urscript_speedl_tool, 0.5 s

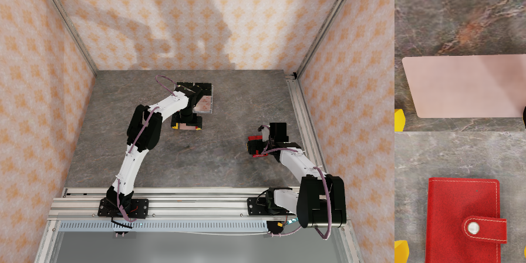R 292 892 425, -6 86 50, 99 0 12, 92. L -55 929 542, -2 100 -3, 100 2 -5, 93. Camera 943, 0 87 49, 100 0 0

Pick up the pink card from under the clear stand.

speedl(in_tool([-0.004, -0.001, 0.038, 0.01, -0.01, 0.00]), a=5) # right
rq_move(0) # right
speedl(in_tool([-0.002, -0.002, 0.004, -0.01, 0.00, 0.00]), a=5) # left
rq_move(0) # left
